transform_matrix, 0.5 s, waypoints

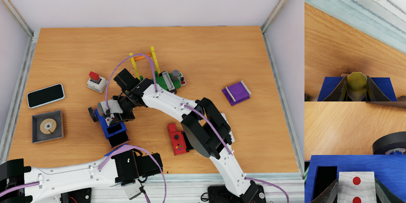R 277 152 56, -30 67 -67, 91 41 1, 36. L 101 90 76, 22 14 -96, -48 88 2, 20. Camera 0 -3 863, 40 -1 -92, -1 -100 1
right matrix: -0.282 0.911 -0.301 0.277 0.613 0.412 0.674 0.152 0.738 0.005 -0.675 0.056; gripper: 0.036
left matrix: -0.850 -0.479 0.220 0.101 -0.457 0.878 0.144 0.090 -0.262 0.022 -0.965 0.076; gripper: 0.020

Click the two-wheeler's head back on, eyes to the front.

right gripper: 0.032
left matrix: -0.875 -0.422 0.238 0.100 -0.409 0.907 0.103 0.071 -0.259 -0.007 -0.966 0.040; gripper: 0.006
